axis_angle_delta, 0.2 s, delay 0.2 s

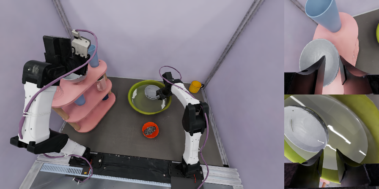R 465 -131 112, 37 10 -92, -77 -53 -36, 28. L 350 299 458, 89 12 -44, -6 -93 -36, 29. Camera -87 -35 827, 62 4 -79, 9 -100 2

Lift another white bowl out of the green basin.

right position: 1.8 0.1 -1.8; rotation: 0.15 -0.99 -0.08 3.4; gripper: 2.9
left position: -3.2 -2.9 0.0; rotation: 0.27 0.28 -0.92 3.1; gripper: 3.0
